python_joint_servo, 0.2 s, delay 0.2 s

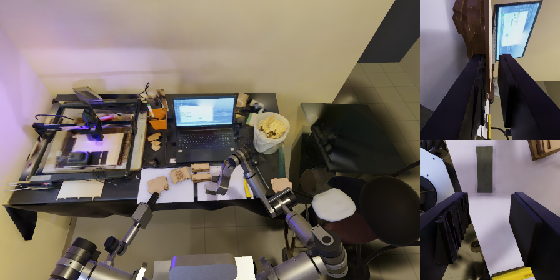R joints 155 -95 -91 -68 24 117 -36, 414 -89 82, 4 16 -99, 97 -25 0, 37. L joints 100 114 -96 -92 -116 21 36, 402 246 28, 89 -46 -4, 3 -3 100, 11. Camera -90 -8 1263, 56 -3 -83, -5 -100 1
right.servo_j([2.701, -1.664, -1.583, -1.192, 0.415, 2.048, -0.637])
right.gripper.move(0.037)
left.servo_j([1.746, 1.996, -1.669, -1.600, -2.025, 0.363, 0.622])
left.gripper.move(0.011)

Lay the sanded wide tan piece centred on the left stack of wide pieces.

right.gripper.move(0.036)
left.servo_j([1.758, 1.997, -1.672, -1.605, -2.033, 0.374, 0.630])
left.gripper.move(0.016)
